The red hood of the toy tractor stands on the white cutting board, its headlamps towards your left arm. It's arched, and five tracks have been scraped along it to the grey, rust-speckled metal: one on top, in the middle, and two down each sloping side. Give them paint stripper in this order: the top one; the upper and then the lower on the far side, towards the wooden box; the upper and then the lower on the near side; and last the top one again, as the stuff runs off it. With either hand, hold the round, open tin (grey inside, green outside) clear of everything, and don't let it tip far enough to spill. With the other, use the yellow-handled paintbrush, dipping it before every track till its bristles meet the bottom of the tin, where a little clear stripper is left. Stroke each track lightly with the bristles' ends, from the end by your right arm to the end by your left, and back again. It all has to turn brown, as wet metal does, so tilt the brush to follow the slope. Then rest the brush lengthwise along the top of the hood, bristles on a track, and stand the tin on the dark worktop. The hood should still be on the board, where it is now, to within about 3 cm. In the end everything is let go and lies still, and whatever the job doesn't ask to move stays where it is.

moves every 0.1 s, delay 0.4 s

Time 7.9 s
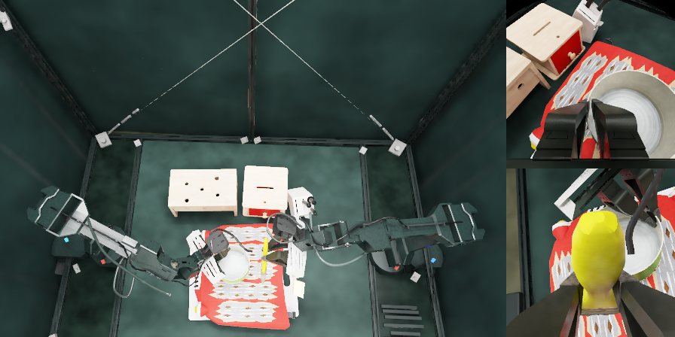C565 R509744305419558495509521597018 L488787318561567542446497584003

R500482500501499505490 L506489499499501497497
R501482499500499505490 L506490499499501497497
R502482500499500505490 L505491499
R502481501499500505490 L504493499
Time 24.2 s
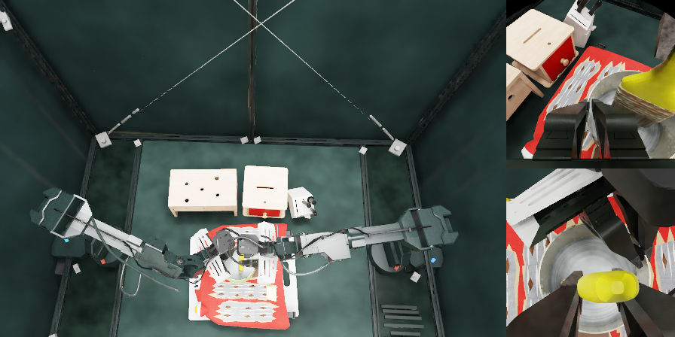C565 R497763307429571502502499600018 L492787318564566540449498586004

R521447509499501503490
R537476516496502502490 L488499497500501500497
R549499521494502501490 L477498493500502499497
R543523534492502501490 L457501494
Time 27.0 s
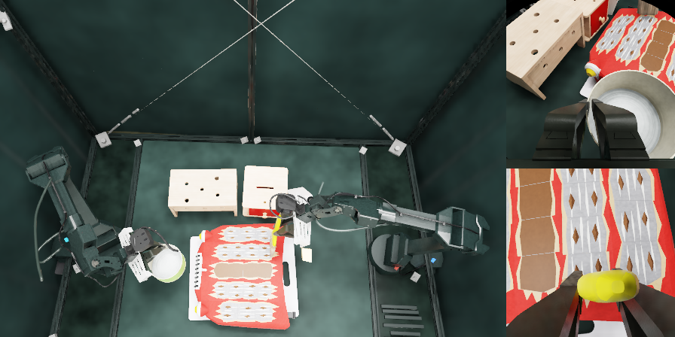C565 R520773328429569487502521598018 L440786318565565540449498586004

R500504499
R500506498
R501508497
R502511496
R502510496
R501510496
R502511496
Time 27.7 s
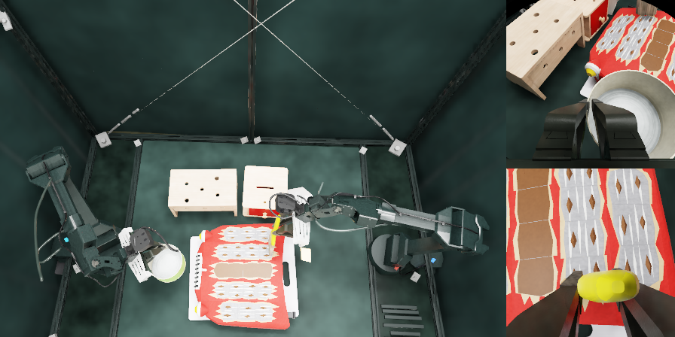C565 R520774329428568488503520598018 L440786318565565540449498586004

R502511496
R500500500500500500490
R500500500
hold
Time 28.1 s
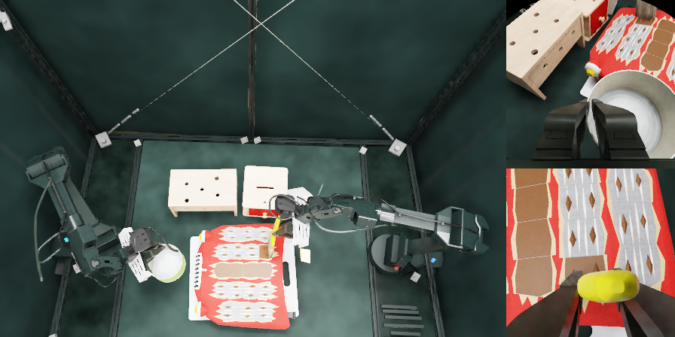C565 R520775329427568488503520598018 L440786318565565540449498586004

hold
R491497497500499501490
R481494494500498502490
R467491494
R458492494
R453493496
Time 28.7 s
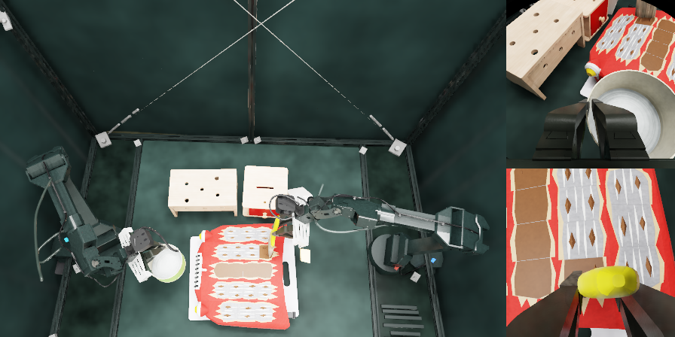C565 R519775329427567488502520598018 L440786318565565540449498586004

R453493497500499501490
R453492497
R453492497
R453490498
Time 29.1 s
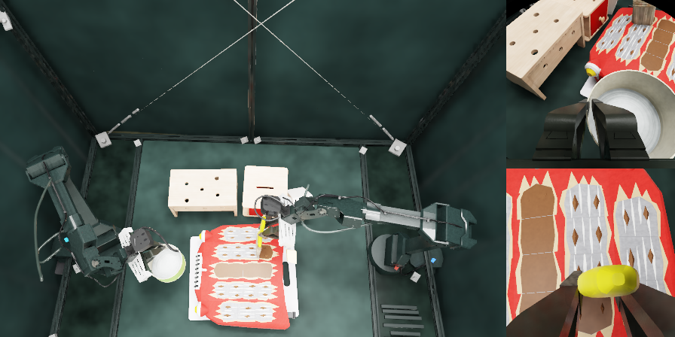C565 R506774328427567487501520598018 L440786318565565540449498586004

R453490497
R460490497
R467489496
R483488500500502509490
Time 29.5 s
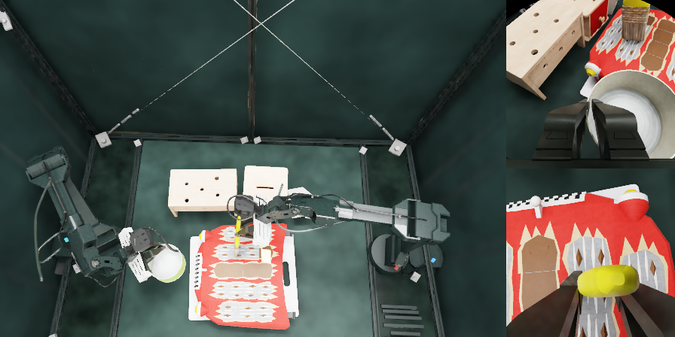C565 R489773328427567486500520598018 L440786318565565540449498586004

R496488502500504515490
R502488501500505519490
R504486497500504519490
R515492499499503512490
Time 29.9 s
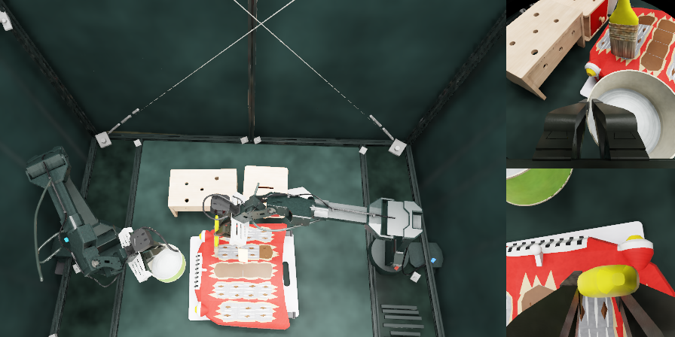C565 R476773328426566487501520598018 L440786318565565540449498586004

R525498502499502506490
R542499504499502503490
R553499506
R559498506499502501490 L509497500499499499497
